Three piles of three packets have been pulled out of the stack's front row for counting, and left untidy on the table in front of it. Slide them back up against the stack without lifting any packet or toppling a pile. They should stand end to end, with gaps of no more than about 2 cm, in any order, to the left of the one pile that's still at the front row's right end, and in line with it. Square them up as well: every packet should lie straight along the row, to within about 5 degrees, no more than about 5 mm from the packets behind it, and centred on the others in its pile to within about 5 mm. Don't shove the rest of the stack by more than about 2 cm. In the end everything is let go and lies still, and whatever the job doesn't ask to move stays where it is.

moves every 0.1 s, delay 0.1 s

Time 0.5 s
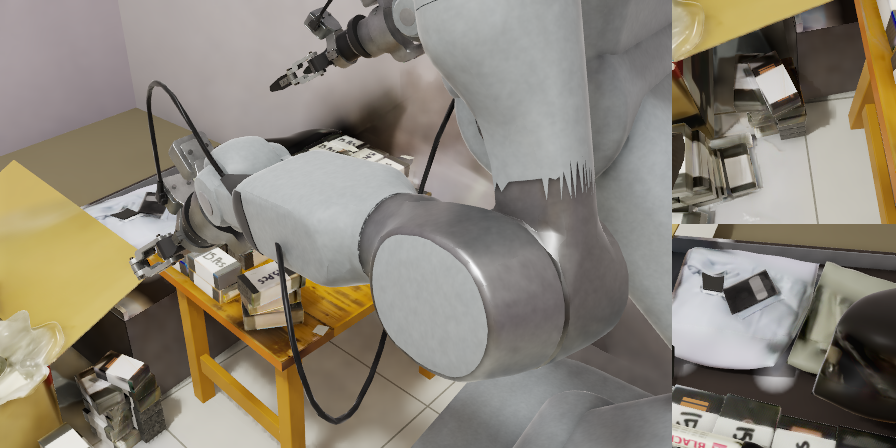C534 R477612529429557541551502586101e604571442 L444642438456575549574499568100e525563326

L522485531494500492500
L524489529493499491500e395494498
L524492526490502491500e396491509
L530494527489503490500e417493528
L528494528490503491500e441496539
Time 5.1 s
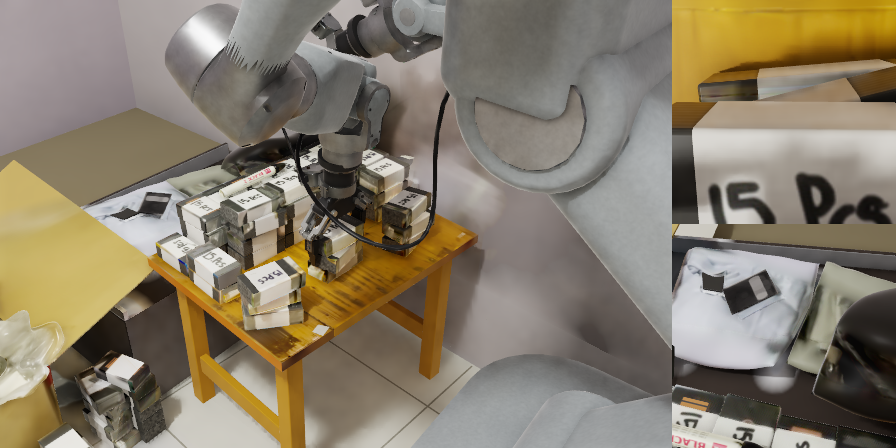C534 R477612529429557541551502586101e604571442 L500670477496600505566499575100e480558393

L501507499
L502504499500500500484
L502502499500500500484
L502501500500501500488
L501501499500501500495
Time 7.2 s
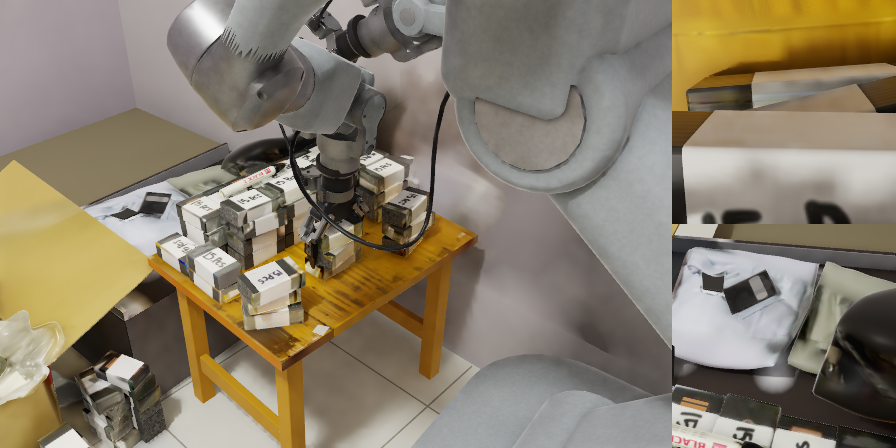C534 R477612529429557541551502586101e604571442 L500672479496600505570499571090e479556397

hold
hold
L500500500500500500514
L500500500500500500511
L500500500500500500509
hold
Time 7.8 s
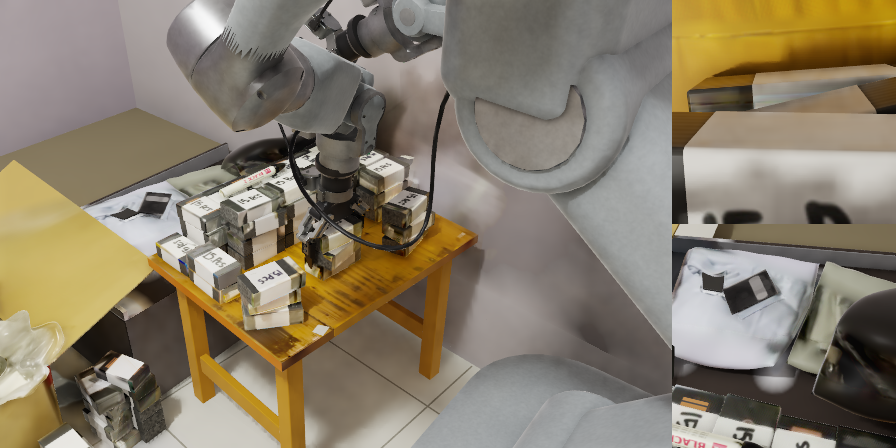C534 R477612529429557541551502586101e604571442 L499672479496600505570499571099e479556396

hold
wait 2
L510499490501500501500
L520499479503500503500
L529501474503502502500
L530501475503502501500
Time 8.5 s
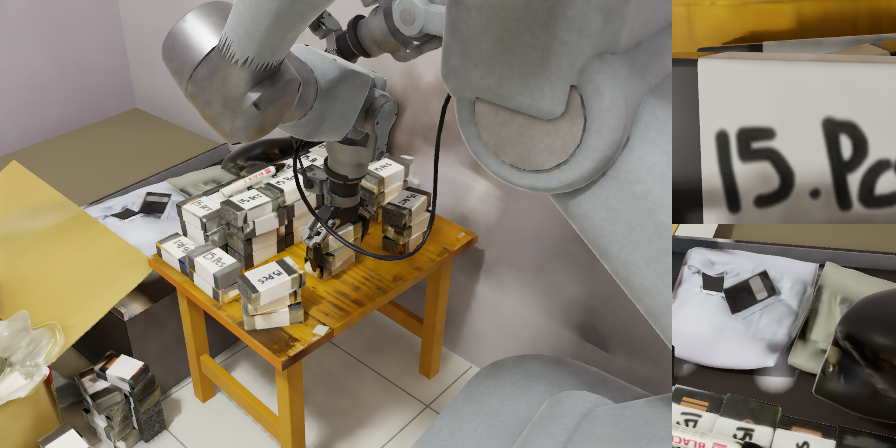C534 R477612529429557541551502586101e604571442 L503672474493599508570499572100e479558392

L516499487502501501460
L508500494500501500460
L500499502500500500465
L498499503500500500485
L493499507501500501500
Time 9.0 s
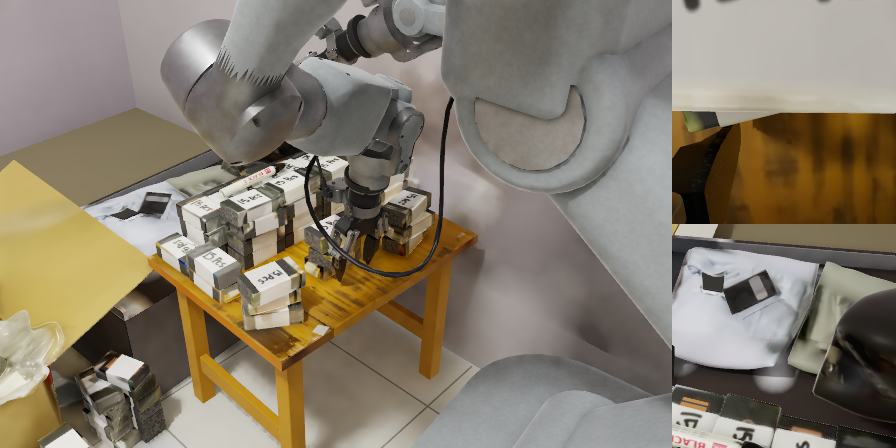C534 R477612529429557541551502586101e604571442 L508672470491599510571499571059e479560388

L490500511502500501500
L485500516503500502500
L481499519503500503500e503500506
L479499520502499503500e504499508
L482500518502498502500
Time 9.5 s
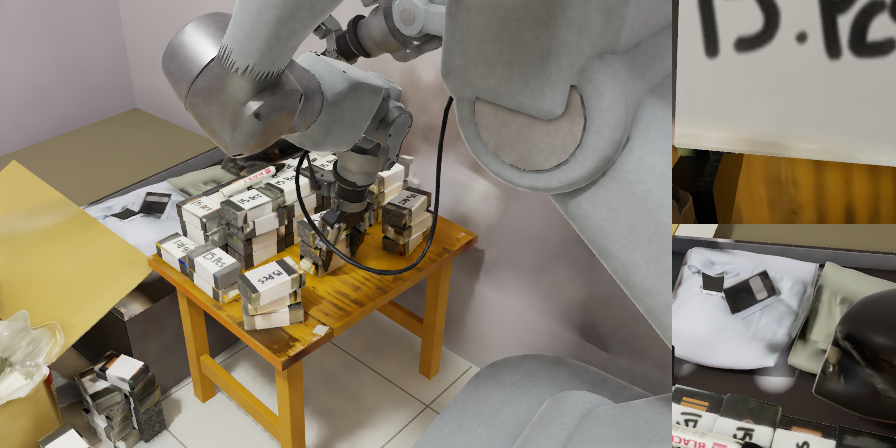C534 R477612529429557541551502586101e604571442 L501672477488598514571499570057e479559390

L487500512
L488500510
L490500511
L489499511
L491499508
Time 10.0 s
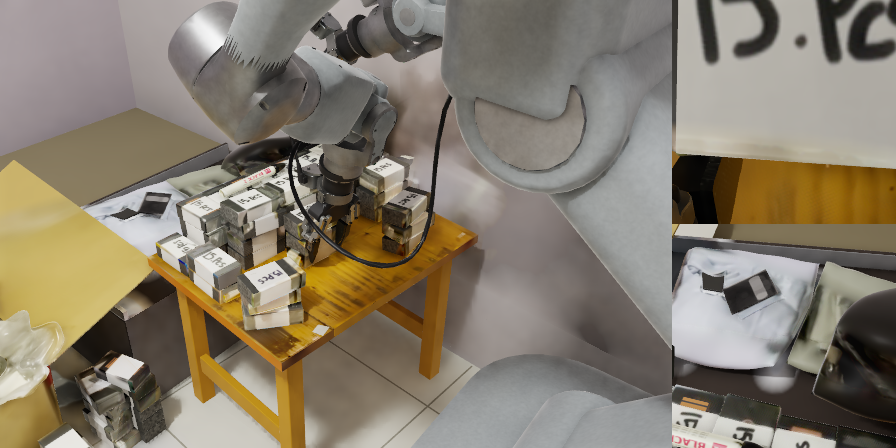C534 R477612529429557541551502586101e604571442 L495672483486598515570499571057e480558394

L493500506
L494500506
L494499506
L494499506
L494499506
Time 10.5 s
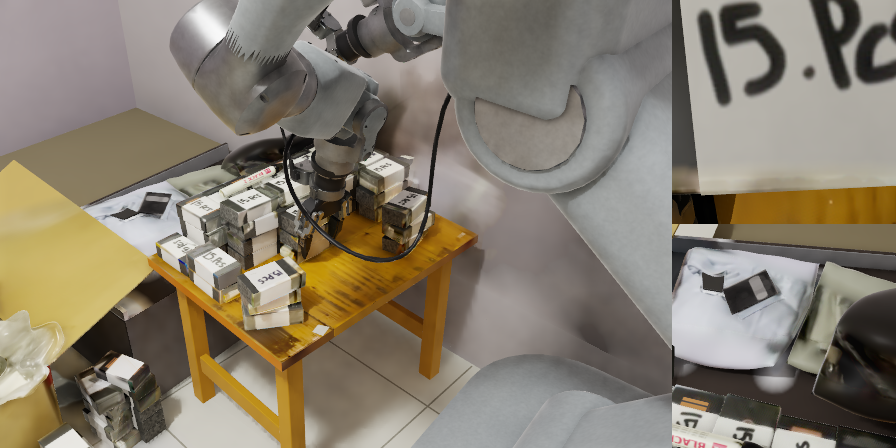C534 R477612529429557541551502586101e604571442 L493672485486598515570499571057e480557396

L496499504
L497499502
L499499502
L499499502
hold
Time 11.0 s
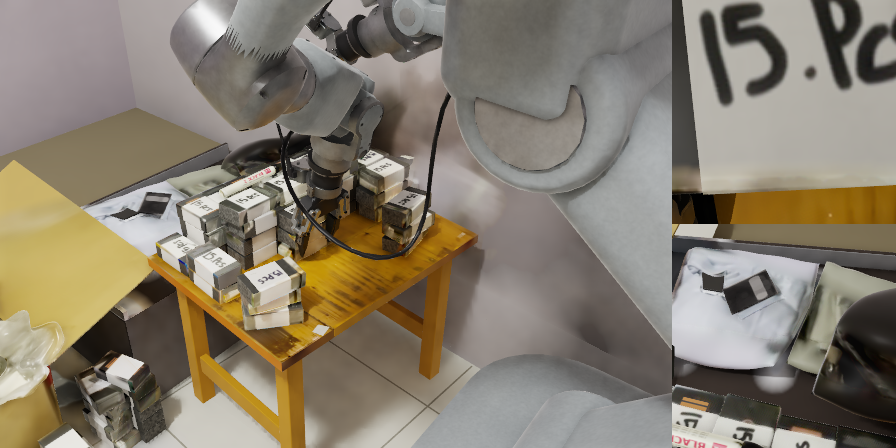C534 R477612529429557541551502586101e604571442 L491672487487598515570499571057e479556397

hold
hold
L504484495
L509468490
L512456488500504498540
L511450486501509498540
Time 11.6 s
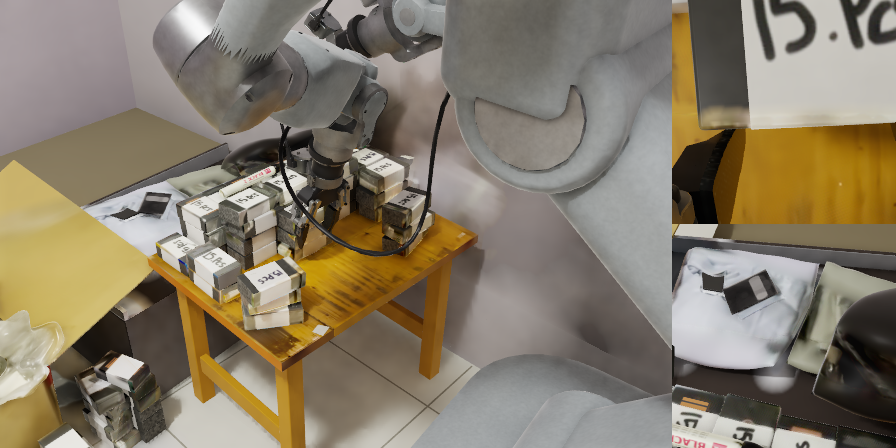C534 R477612529429557541551502586101e604571442 L491666484485598514570501572057e477556394

L500455476501510499533
L497464465501510499515
L493479462500509499500
L493489464500509499500
L493494467500508499500
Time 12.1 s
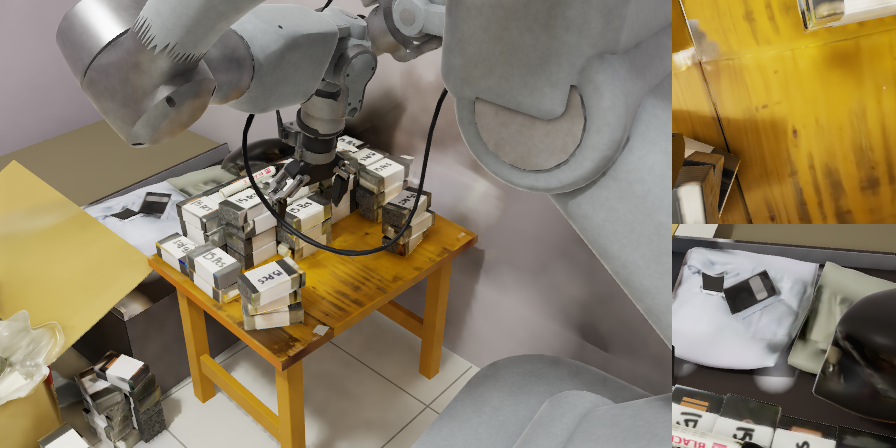C534 R477612529429557541551502586101e604571442 L489647469489598516580499559100e461550377

L490498466499507499500
L489501467499507499500e478480476
L488503469499506500500e479479480
L492502479499504500500
L495503484500504499500
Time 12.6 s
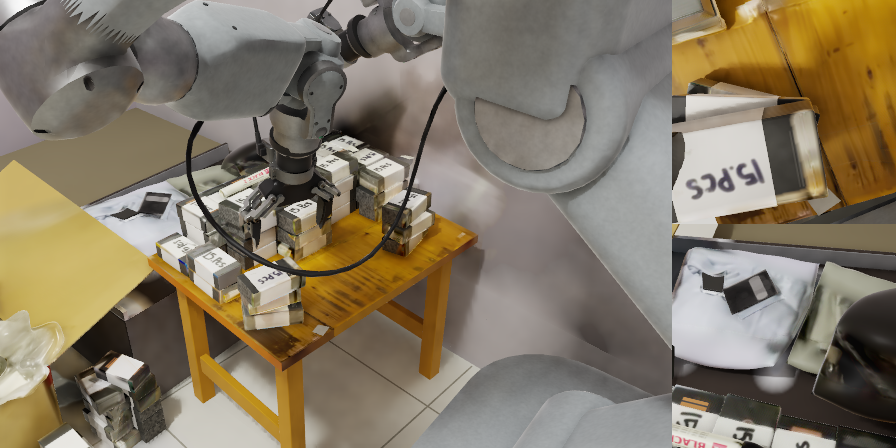C534 R477612529429557541551502586101e604571442 L483647454491598517586499550100e452543365

L494504485500504499500
L492505483499503500500e489486494
L496504487e489485499
L496503489499503500500
L497503490
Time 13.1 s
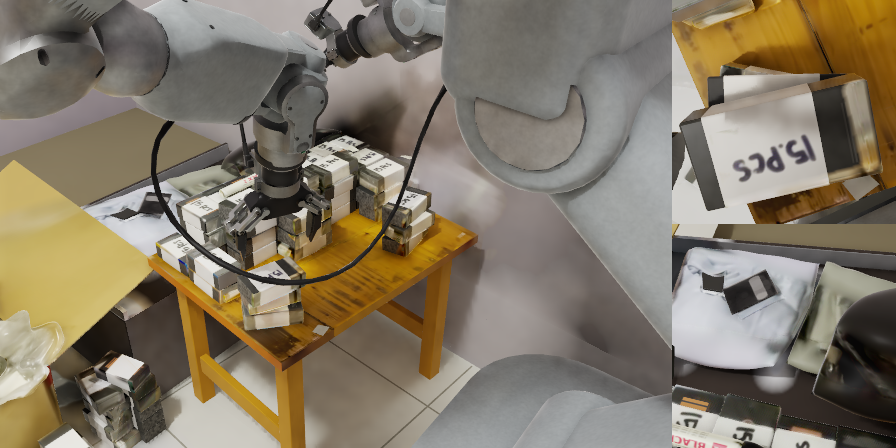C534 R477612529429557541551502586101e604571442 L479648449492598518589499546100e447537361

L498503491
L498503491499502499500e493490500
L499503491e492488502
L496502492500502500500
L500502494
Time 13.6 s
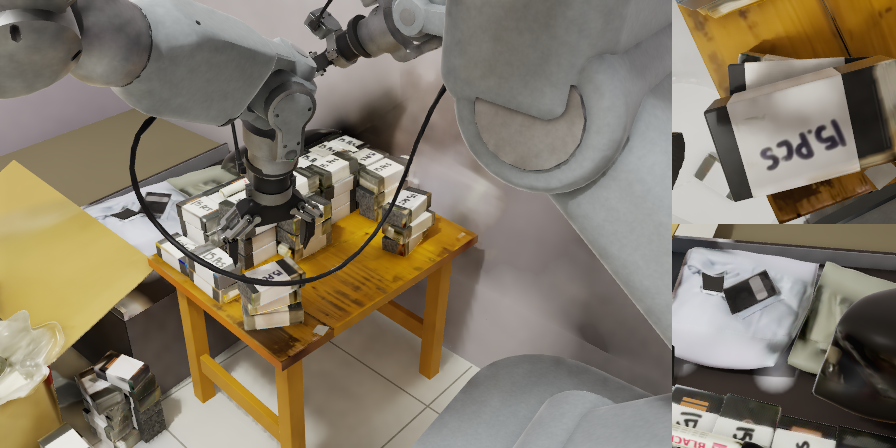C534 R477612529429557541551502586101e604571442 L477649446493598517590499544100e445534361

L502501495
L503500498
L503500498
L503500497
L503501497
L502501498
L501501498
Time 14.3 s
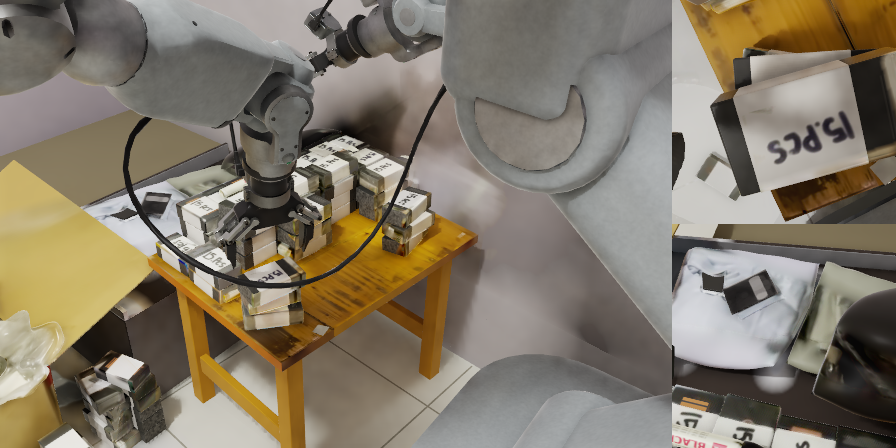C534 R477612529429557541551502586101e604571442 L476650445493598518590498543100e444533360

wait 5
L501507500495494498500
L502514500491488496500
L499518505493488497500
L496520504495491498500
L496516501498495499500e502502512
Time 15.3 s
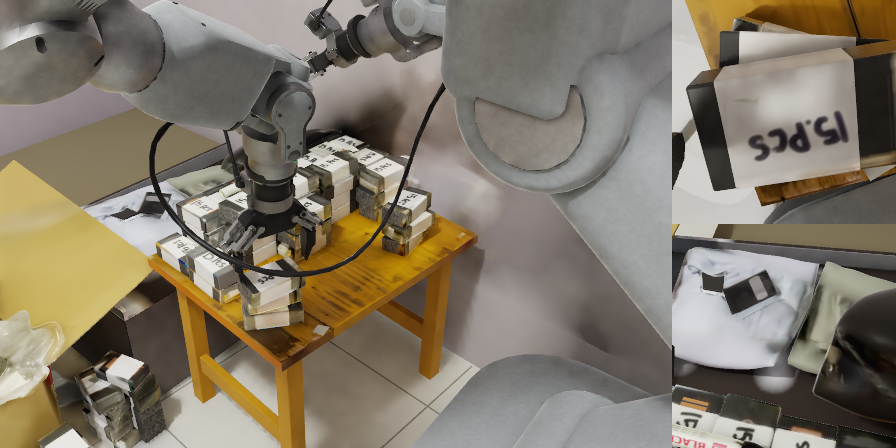C534 R477612529429557541551502586101e604571442 L478655444497600507584499554100e447537365

L496510501e498497509
L496504500500500501484
L498501501500500500484
L499499503500500500488
L498499502
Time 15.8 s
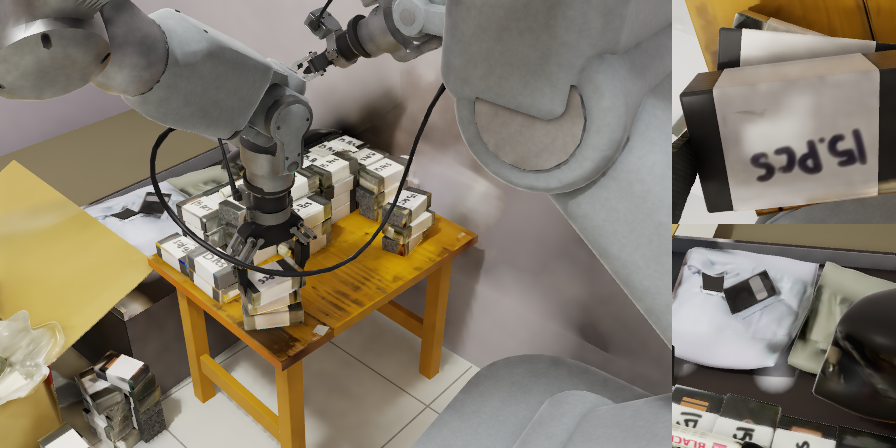C534 R477612529429557541551502586101e604571442 L478659443498600506582498557087e447537368

L498500502
L498500502
L499499502
L498499503500508500500
L497500504500517500500
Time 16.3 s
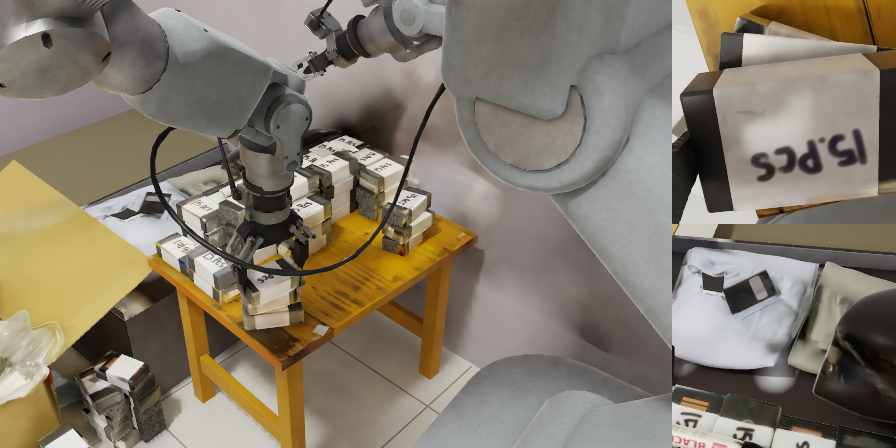C534 R477612529429557541551502586101e604571442 L477659444498600506584498555087e447536369

L495500504500517501500
L496500503500514501500
L498500502500508500514e493487513
L499500500500502500514e494489510
L497500500500501501511
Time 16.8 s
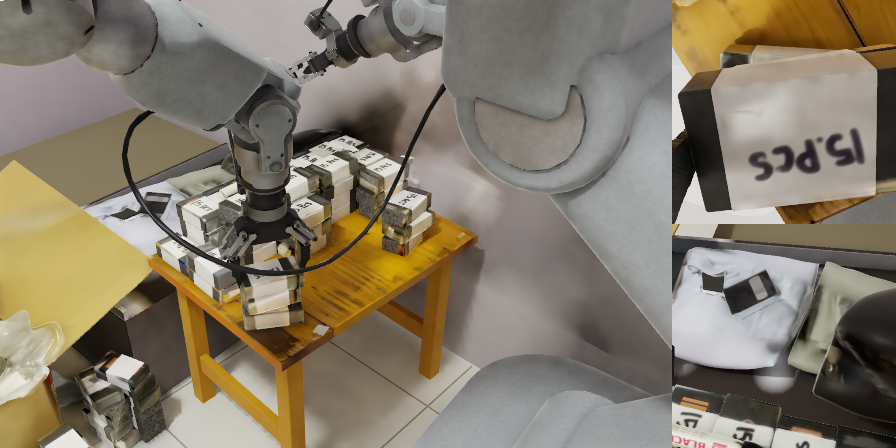C534 R477612529429557541551502586101e604571442 L477659445500600506594498535090e444532372

hold
hold
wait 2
L500515500
L500530500
L501525496
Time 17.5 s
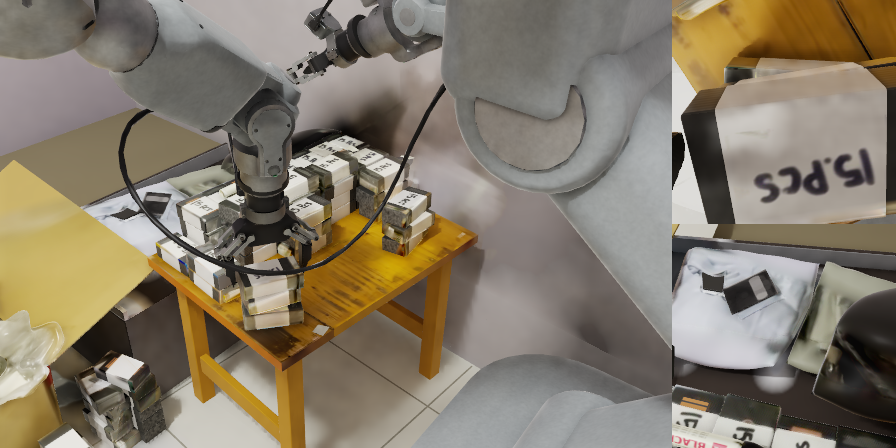C534 R477612529429557541551502586101e604571442 L476662447499600507594499534100e444532375

L500521495e504501514
L499522500e504501517
L497515498499501501484
L497506497499501501484
L500501499500500500488
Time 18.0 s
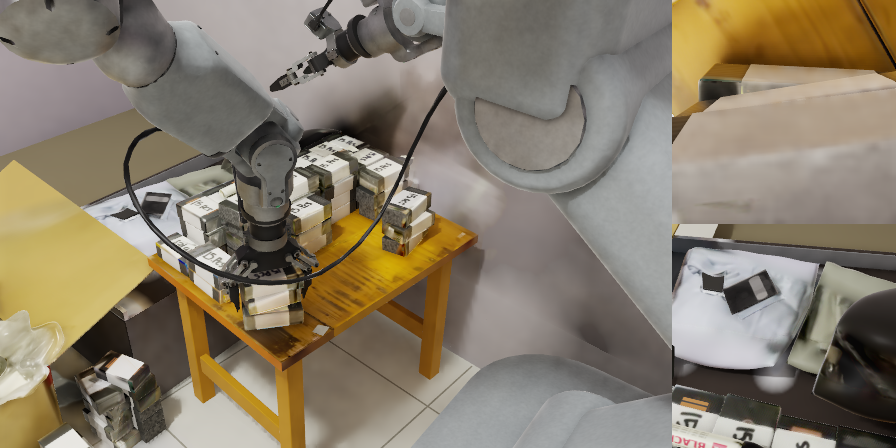C534 R477612529429557541551502586101e604571442 L476672446499600506594499534097e447534380

L500501499500500500495
L500501499500500500495
hold
L503501506500494500506
L505501513500488500500
L508500521500485499500
L510500524501484499500
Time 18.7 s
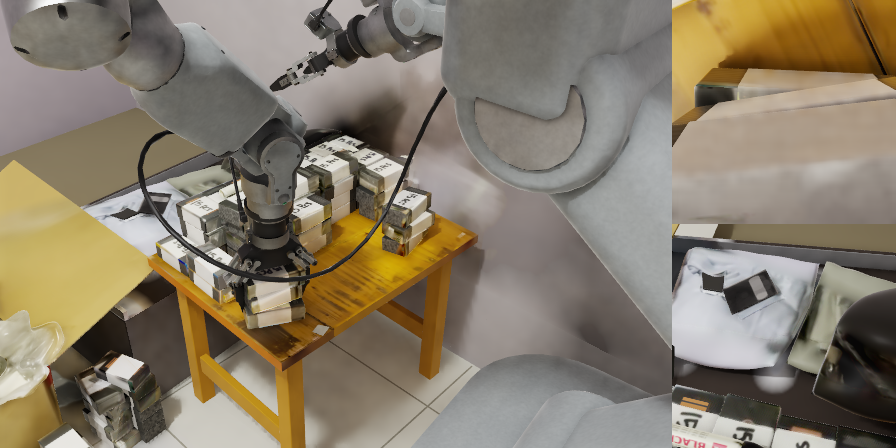C534 R477612529429557541551502586101e604571442 L476672448498600506591500541089e449536381

L507499517501490500500
L506499513500492500500
L504500513500490500500
L505499515501491500500
L504499511500493499500
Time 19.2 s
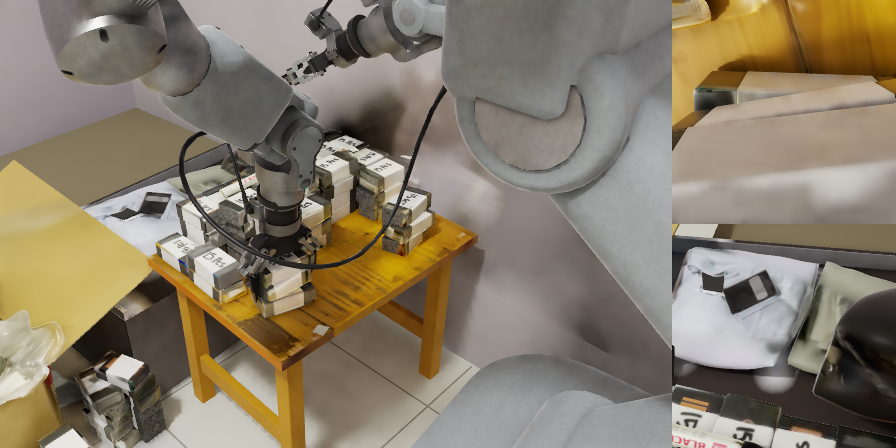C534 R477612529429557541551502586101e604571442 L479672456497600506580499560089e454541385

L504499509500494499500
L503499509500495500500
L504499509500495500500
L504499510501494500500
L503499509501494500500e508508499
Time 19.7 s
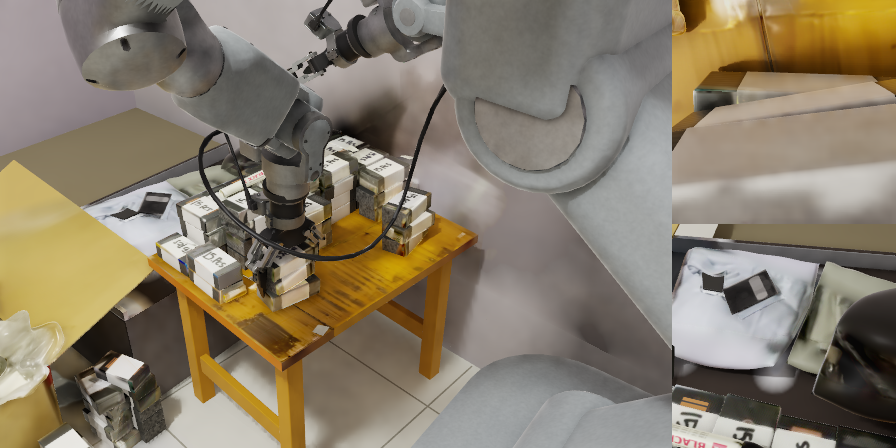C534 R477612529429557541551502586101e604571442 L481672460496600505574499568089e456543388

L502499506500497499500e506507498
L502499503
L501499502
L501499502
L501499502
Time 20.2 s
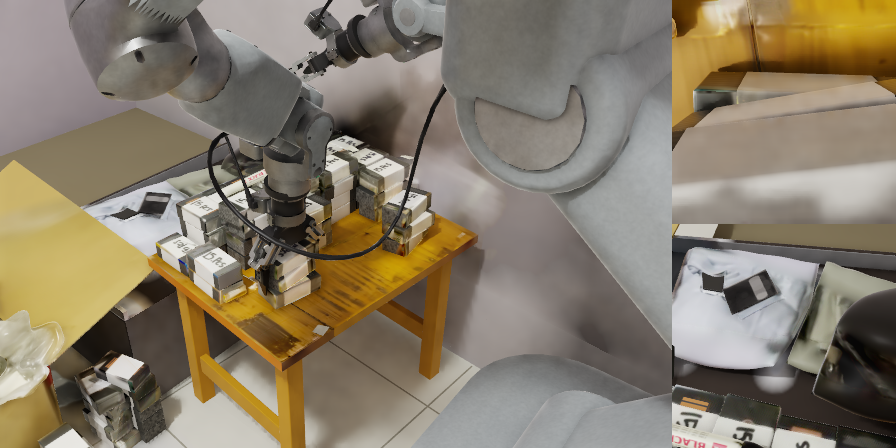C534 R477612529429557541551502586101e604571442 L481672462497600505570499571089e458545387

L501499502
L501499501
hold
hold
L501500501500500500514
L501500501500500500512
L501500500500500500510
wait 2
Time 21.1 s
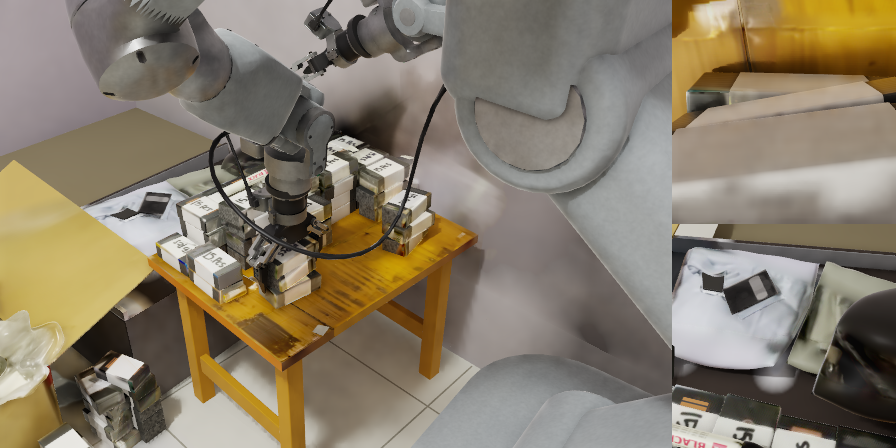C534 R477612529429557541551502586101e604571442 L482672462497600505570498571100e459545387

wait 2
L507500490502501502500
L515499481503503504500
L523501475503505503500
L523500479504505502500
L512500487502503501460e501506485
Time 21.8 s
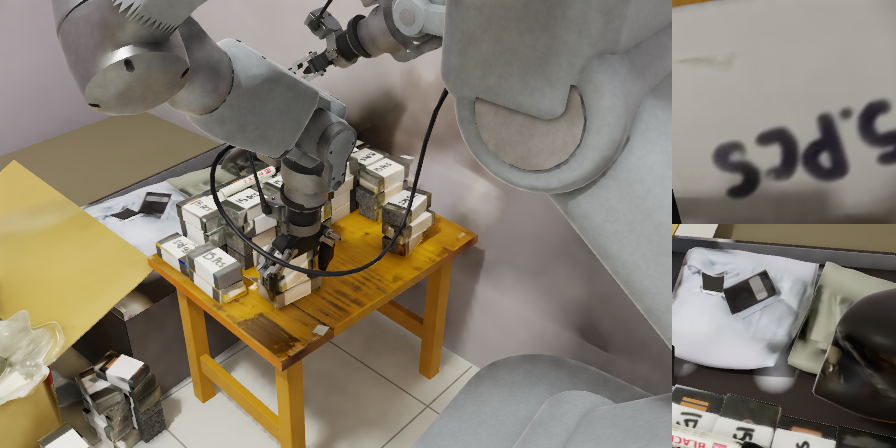C534 R477612529429557541551502586101e604571442 L486672456492599510573499569100e458546382

L505500495500502500460e503505492
L500499503501500500465
L498499504501500501485
L494500507501500501495
L490500512
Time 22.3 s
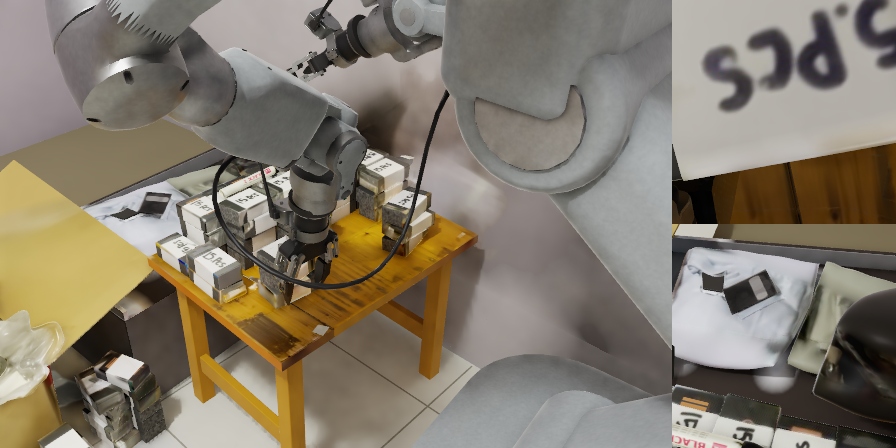C534 R477612529429557541551502586101e604571442 L488672454491599512574499567057e458547378

L485499517502499502500
L483499520503498503500
L483499520503497502500
L483499519502497502500e506504504
L487499513501497501500e505504502
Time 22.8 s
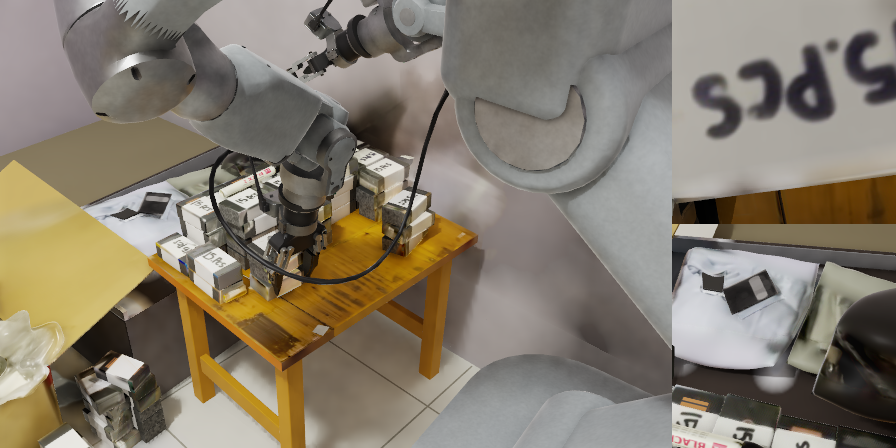C534 R477612529429557541551502586101e604571442 L482672462488598515573499569056e459547382

L491500510
L492500509500498500500
L490499511
L491499510
L493499506
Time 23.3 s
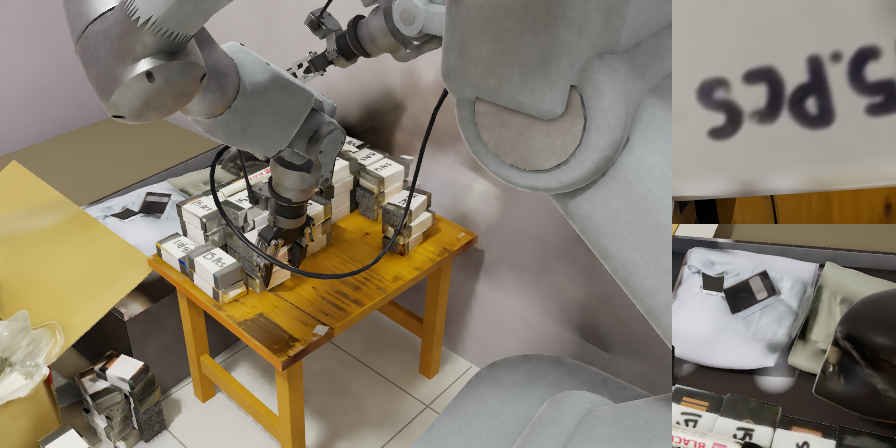C534 R477612529429557541551502586101e604571442 L478672466487598515571499571056e460548383

L494499506
L494499507e503503501
L492498509e504503501
L493499507
L496500505
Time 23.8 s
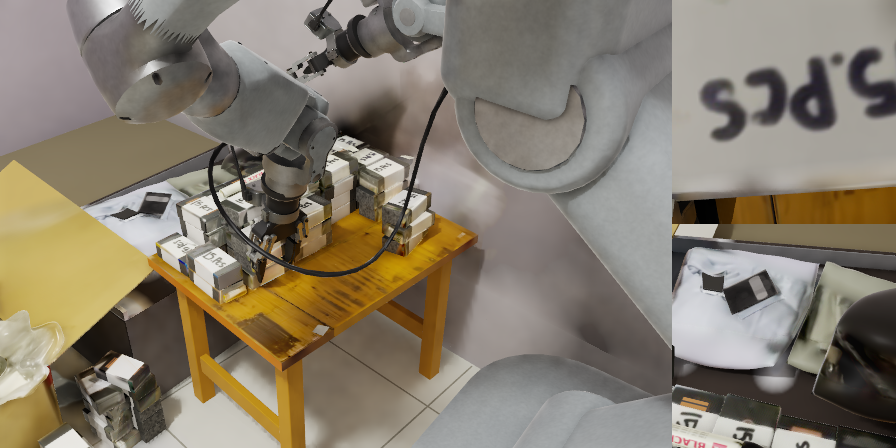C534 R477612529429557541551502586101e604571442 L475672468487598515571499571056e461549384

L498500503
L498499503
L498499502
L499499502
L499499503
L499499502
L499499502
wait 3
L505490495
L511480489
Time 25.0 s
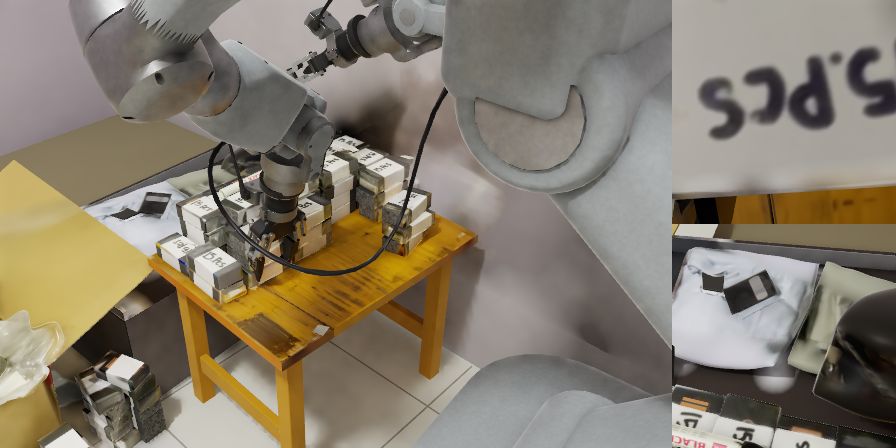C534 R477612529429557541551502586101e604571442 L475671469486598515570499571056e461548384

L514476486505504502540
L515475487509508505540
L514477482510510506534
L515477483510510506515e490495464
L512477481510510505505e491494464
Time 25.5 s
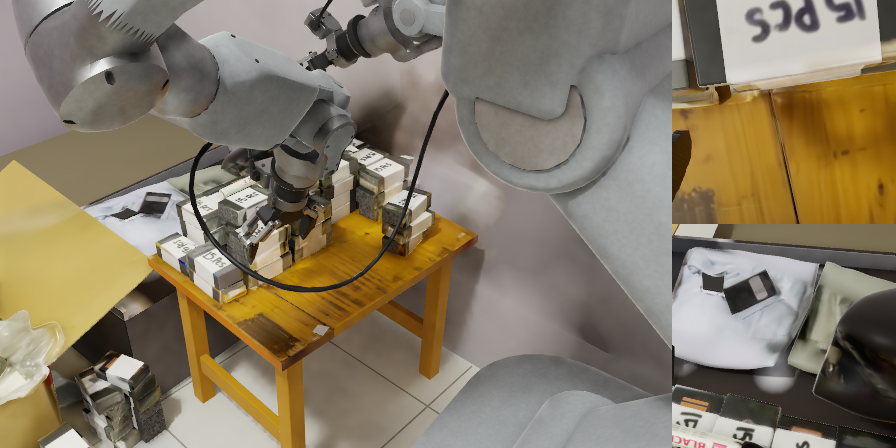C534 R477612529429557541551502586101e604571442 L477658465479593530577497564098e454545372

L512477482510510505500
L507476482509509506500
L506476483509510505500
L502476484510510505500
L498476483510509506500
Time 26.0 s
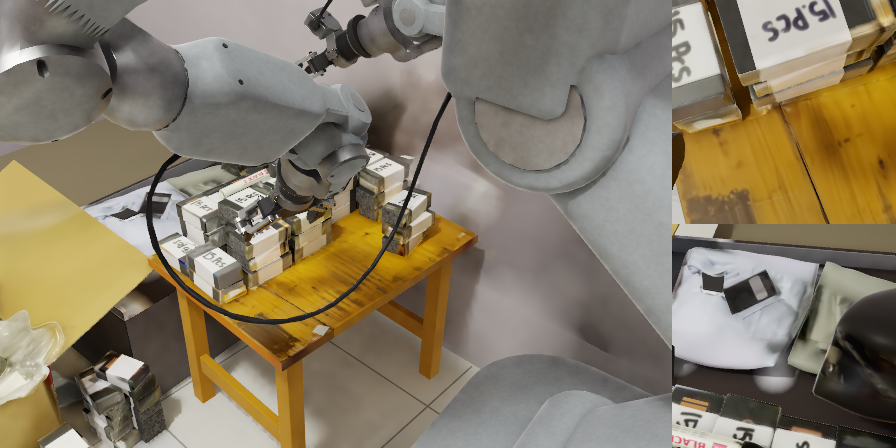C534 R477612529429557541551502586101e604571442 L478645459475582551587496548100e449539356

L499477483509509506500
L497477485509509506500e496485467
L499488489505505503500e500492478
L502500491
L505501498
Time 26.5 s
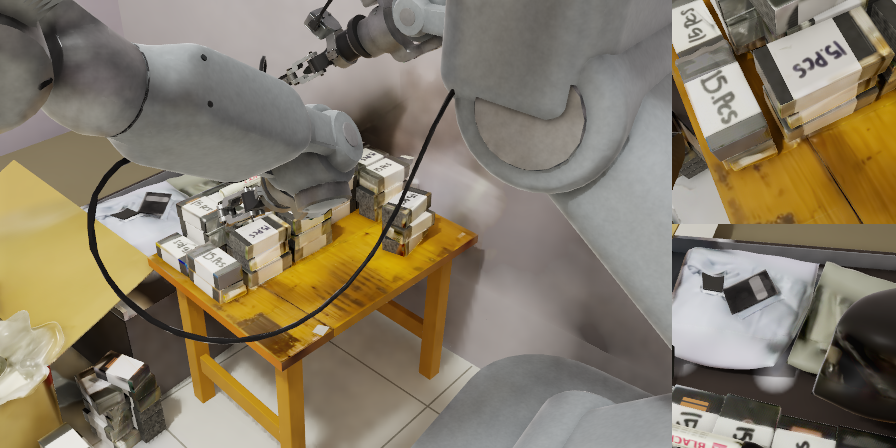C534 R477612529429557541551502586101e604571442 L475635454475571566593499537100e447533343

L504501497
L504502497
L503502498
L501501498
hold
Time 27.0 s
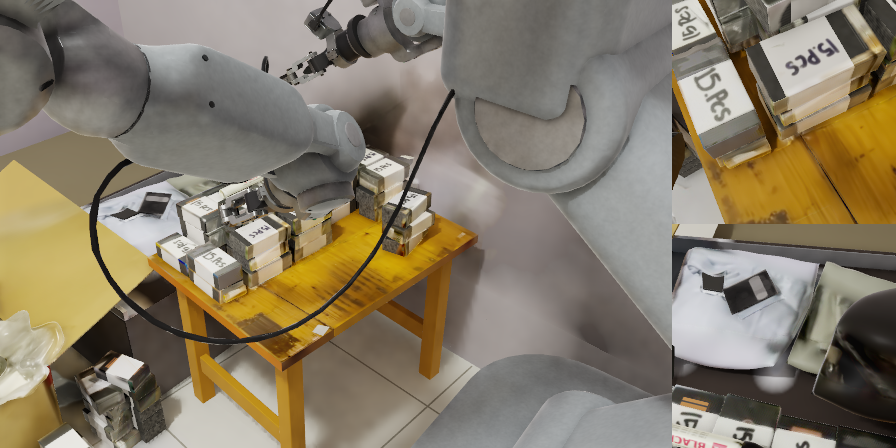C534 R477612529429557541551502586101e605570442 L476635454475571566593499536100e447533343

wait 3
R504505497e503499496
R516517489499501500500e511497485
R534534478498502499500e522492470
R552547467497503498500e532486457
R567554458496504498500e539478449
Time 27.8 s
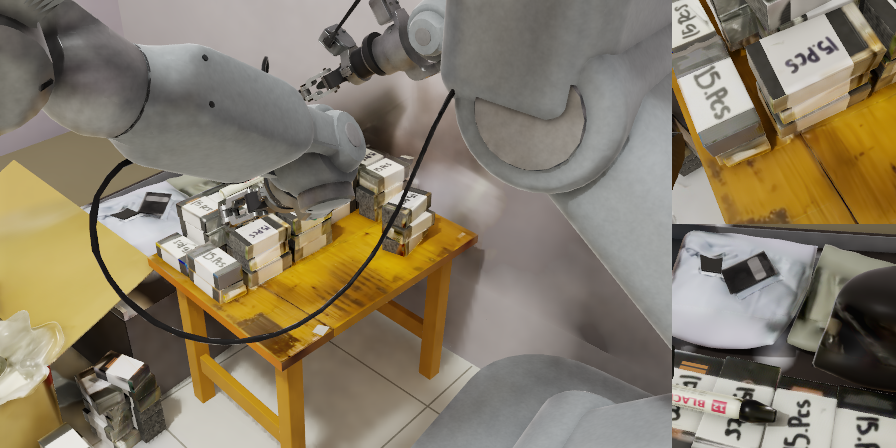C534 R486619524429557542553503585101e611568434 L476635453475571566593499536100e447533343

R579555451497505497500e542469444
R588551446497505495500e541462443
R591543444497505494500e538456446
R588531448499504495500e533454453
R578521453499503495500e526457461
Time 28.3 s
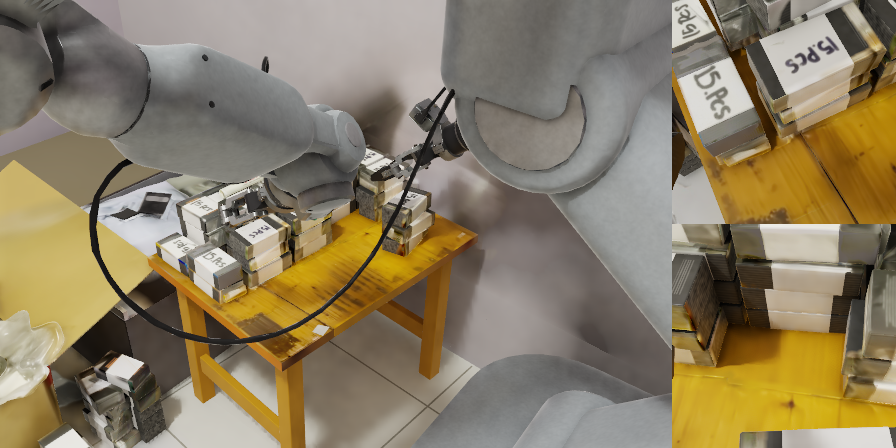C534 R525641499435561546559502580101e629552409 L476635453475571566593499536100e447533343

R562515463499502495500e518465471
R538507477499501497500e510478483
R516503490e504491493
R504501498
hold
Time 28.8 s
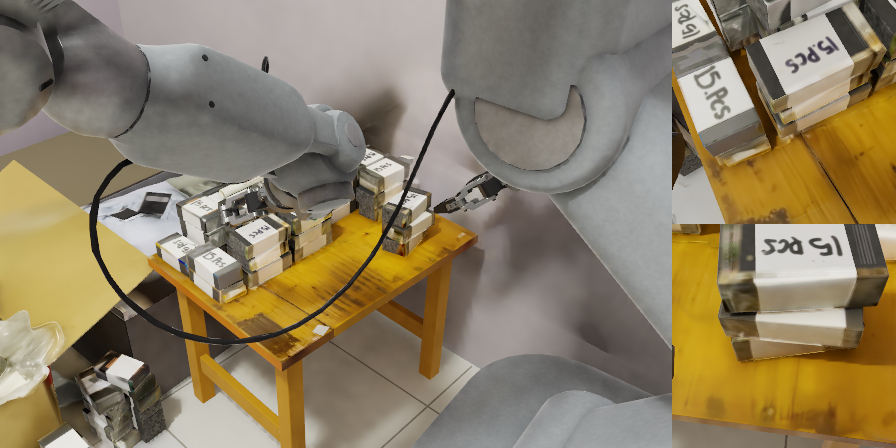C534 R547646487440565547561500579101e636539398 L476635453475571566593499536100e447533343

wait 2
R497506502e496505502
R492522507501498499500e487519509
R485541513500495498500e477533519
R479553518499494498500e468541527
R475552521499495498500e465541531
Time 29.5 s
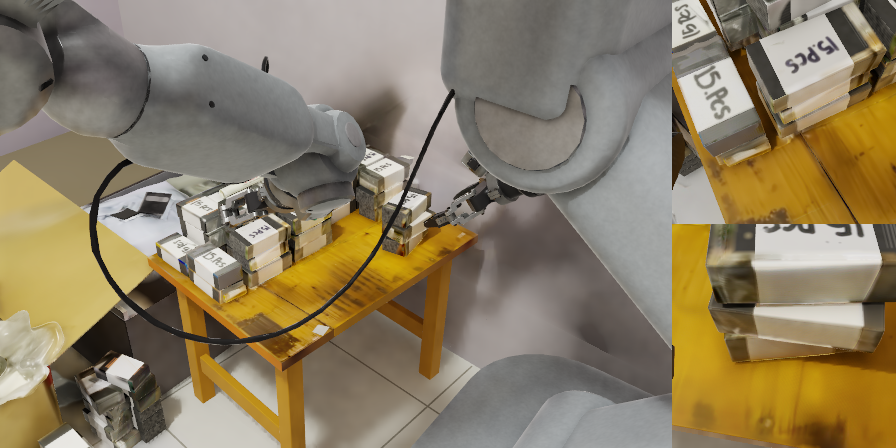C534 R542657490438565544557499582101e630547402 L476635453475571566593499536100e447533343

R477544518498496498500e468533528
R484529511498497499500e478521520
R494513506e490509509
R501505501
R502501500
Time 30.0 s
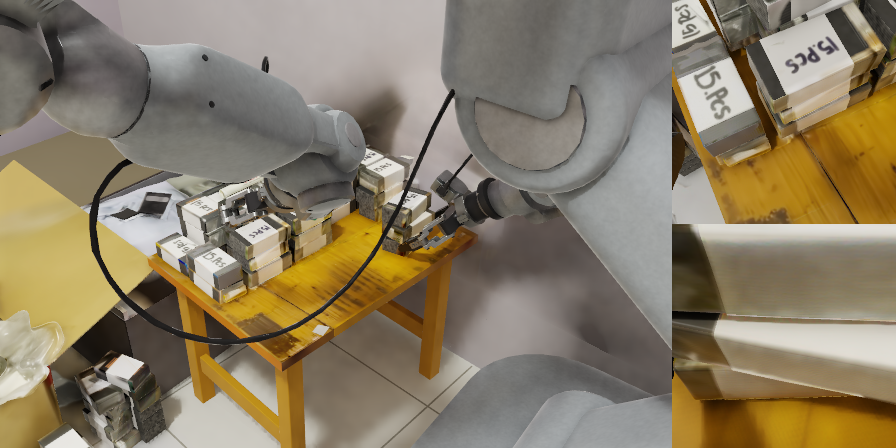C534 R533671496437567539553500585101e619559412 L476635453475571566593499536100e447533343

hold
hold
R501501500500499500483
R501501500500499500483
R501501501500500500488
R500500500500500500495
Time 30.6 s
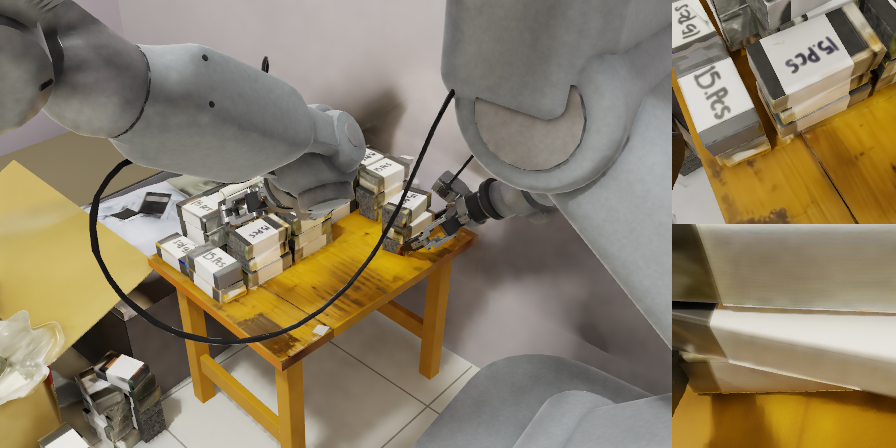C534 R534672496437567539552500585089e619559412 L476635453475571566593499536100e447533343

R500500500500500500495
R500500500500500500495
R500500500500500500505
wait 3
R497500500500501500500
R494500500500502500500
R487500499500505500500e504501505
R481500497500506500500e503501506
R476500493500505500500
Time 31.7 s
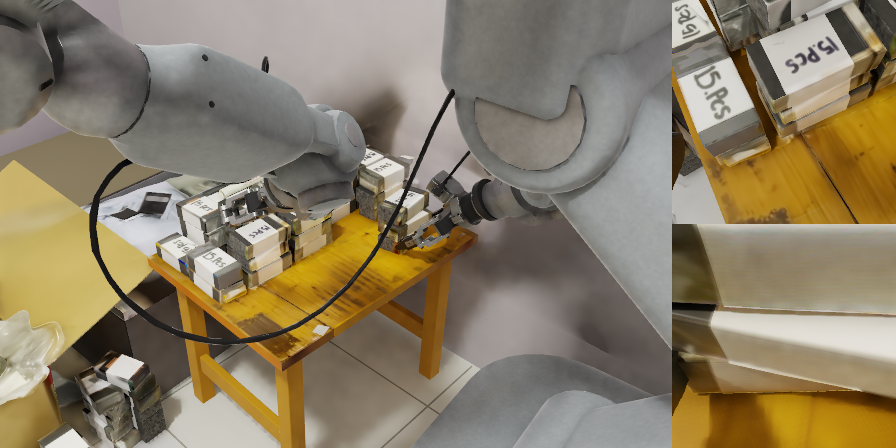C534 R531672497440567543558499582090e619560413 L476635453475571566593499536100e447533343

R474500494499506500500
R474500494499507501500e496505507
R476499494500506501500e497505510
R482500495500503500500
R487500496500502500500
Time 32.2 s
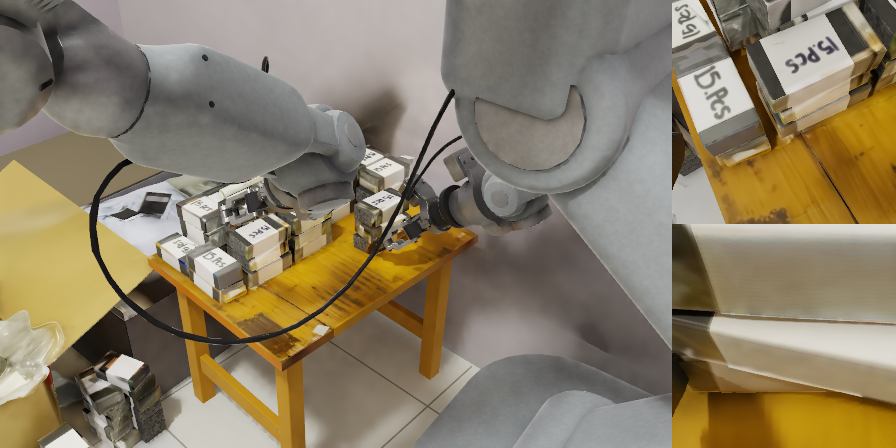C534 R521672495445567550567499574090e617562415 L476635453475571566593499536100e447533343

R493499499e503502508
R496499498e506501509
R498499499
hold
R499500499500500501514
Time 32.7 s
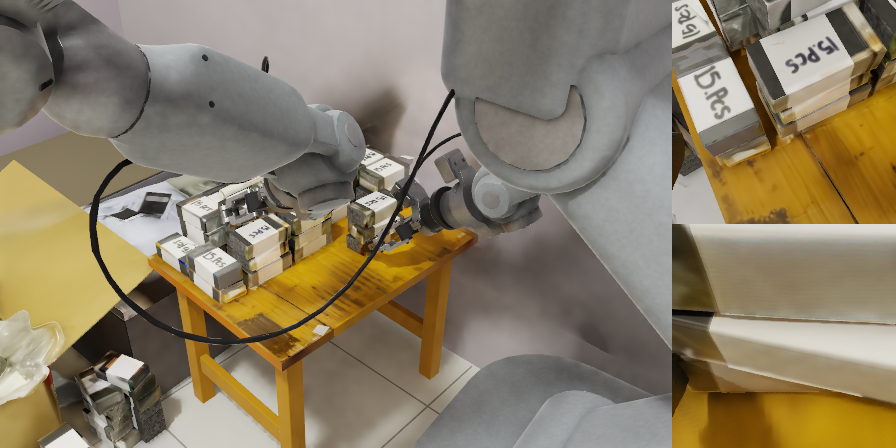C534 R519672495446567551568499573089e617562417 L476635453475571566593499536100e447533343

R499500499500500501512
R500500499499500500509
hold
hold
hold
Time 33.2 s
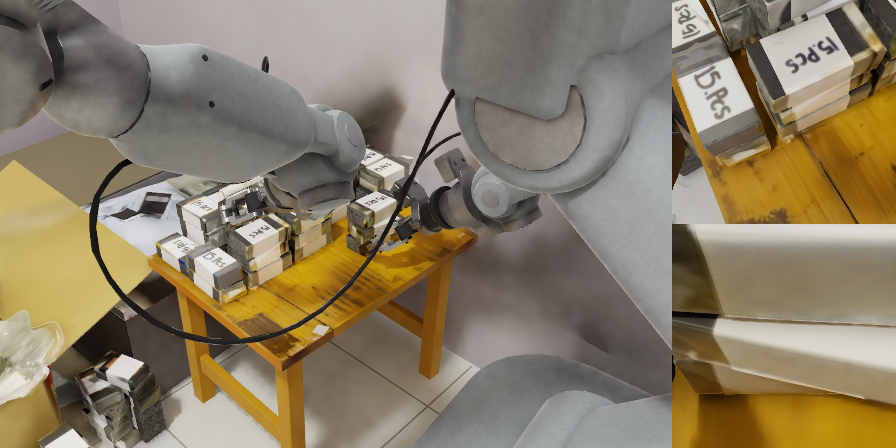C534 R518672495446567551568500573100e618562417 L476635453475571566593499536100e447533343

hold
R513483488496500496500
R525466477492500491500
R516470486496500495500e528483493
R501483500e514494505
R499497502
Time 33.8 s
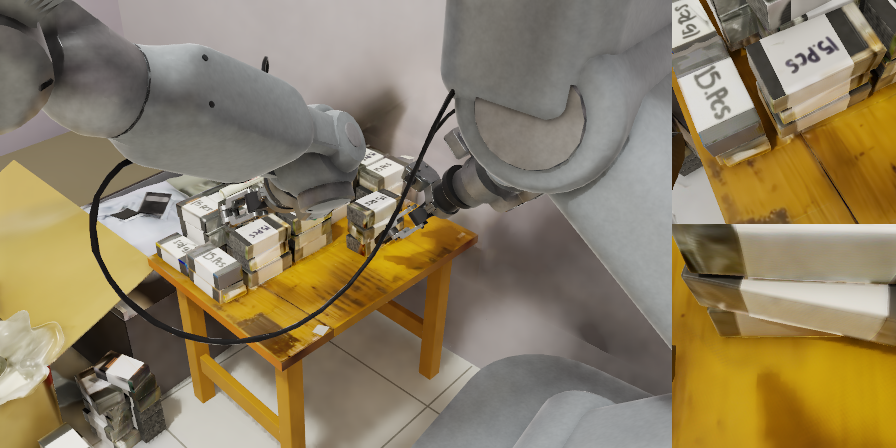C534 R525664489451575545568500573100e625556413 L476635453475571566593499536100e447533343

hold
hold
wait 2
R500502501499500499500e498501501
R500506501496500495500e493504501
R499510502493501492500e486508500
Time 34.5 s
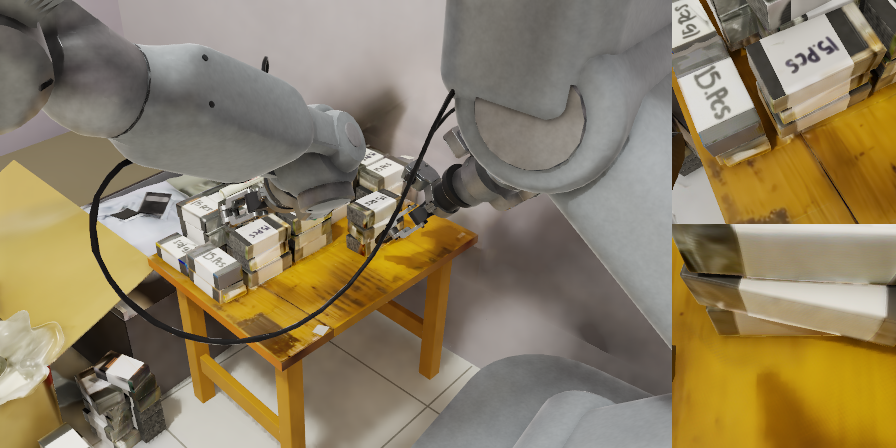C534 R525664489453576544568499574100e625557414 L476635453475571566593499536100e447533343

R497509502491502491500e480510500
R499507501491502491500e480510500
R499504501492501493500e483508501
R499502501494501496500e488506501
R498499502e495503501
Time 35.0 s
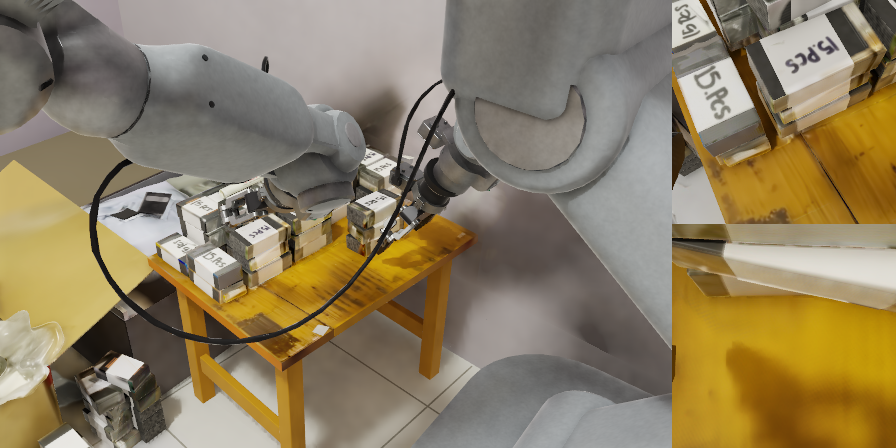C534 R526669488466588533569500572100e618561414 L476635453475571566593499536100e447533343

hold
hold
hold
hold
R500500500500500500460
R500500500500500500460
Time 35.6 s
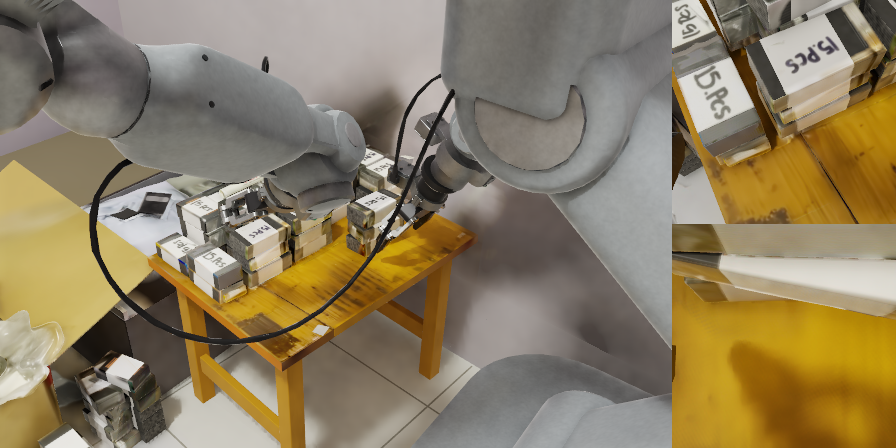C534 R526669488468589531570500572096e616561414 L476635453475571566593499536100e447533343

R500500500500500500464
R500500500500500500483
R500500500500500500494
hold
hold
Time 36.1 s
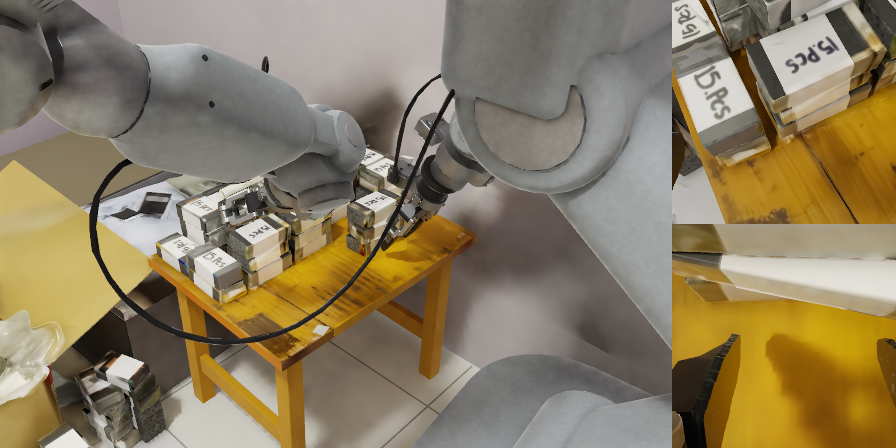C534 R526669488468589531570500572056e616561414 L476635453475571566593499536100e447533343

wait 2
R491500509
R483500517
R476500525e490513530
R476501526e491514537
R481500520
